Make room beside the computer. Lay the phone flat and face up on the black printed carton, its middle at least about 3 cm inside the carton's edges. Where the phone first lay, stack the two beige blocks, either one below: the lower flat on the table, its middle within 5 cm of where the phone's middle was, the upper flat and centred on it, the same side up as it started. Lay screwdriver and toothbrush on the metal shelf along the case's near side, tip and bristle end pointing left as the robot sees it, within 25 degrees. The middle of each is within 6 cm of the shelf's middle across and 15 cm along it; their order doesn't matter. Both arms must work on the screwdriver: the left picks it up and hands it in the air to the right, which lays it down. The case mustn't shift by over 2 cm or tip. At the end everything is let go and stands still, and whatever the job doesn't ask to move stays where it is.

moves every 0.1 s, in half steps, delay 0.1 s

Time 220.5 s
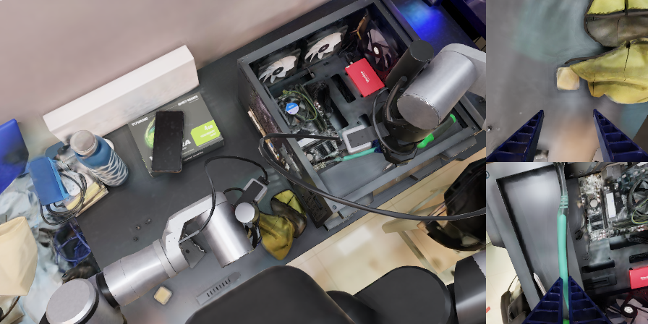C573 R572717324490599497470499596007e614624277 L501762293515597521582500442059e439687244

R520552501498492500493
R500538498497496503493
R500520502499498504514
R501506502500498502513 Le497488505
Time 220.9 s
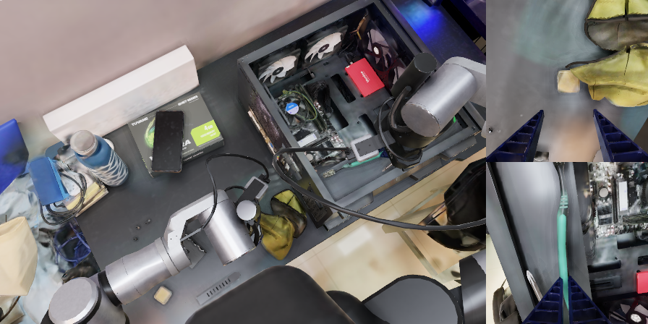C573 R576727324491600497467500594010e616628278 L501762294515597521582500443059e440687244

R501500502500498502509 Le497488505
L496502501
R503502503
R503502503
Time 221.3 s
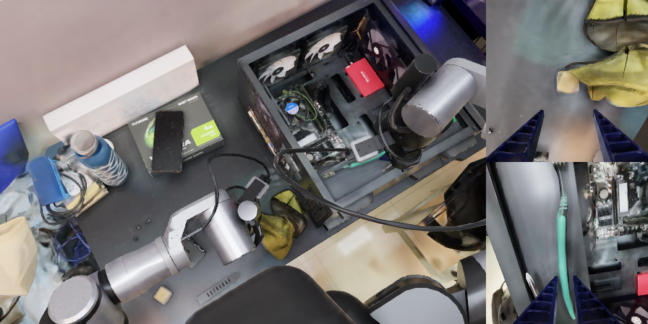C573 R576727324490599497466500594019e617630277 L502762294515597521582500442059e440686245

R504502499
Re497496503
Re495492503
Re495492503
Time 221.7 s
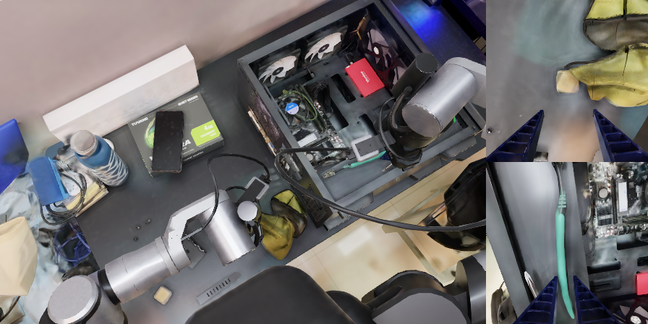C573 R576727325490599497466500594019e617631277 L502762294515597521582500442059e440686245

Re495492503
Re495490503
Re493490503
Re493488504
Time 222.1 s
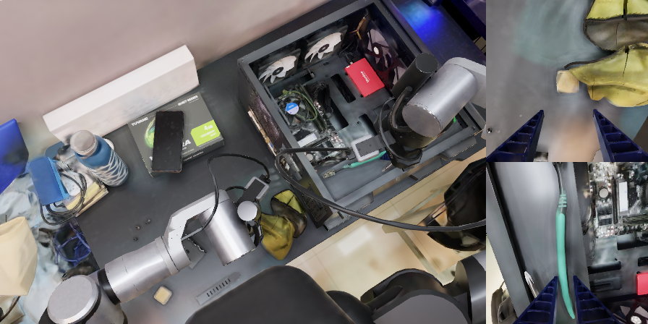C573 R576727325490599497466500594019e617631277 L502762294515597521582500442059e440686245

Re493488504
R500474500 L501518504510500494485
R500450500 L502536509517500488485
R495422503501500502540 L505554503518500486492
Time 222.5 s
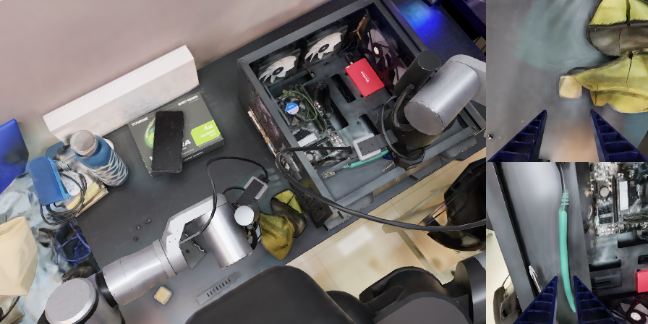C573 R577722324491600496466500594019e618632276 L502766296519594528582501443045e438688242

R495404503501500502540e507500487 L510558509518500486500
R494418507502500500540e501496494 L510546502508500494500
R497438505502500500540 L503532503
R497468503502500500537 L509512504500502498460
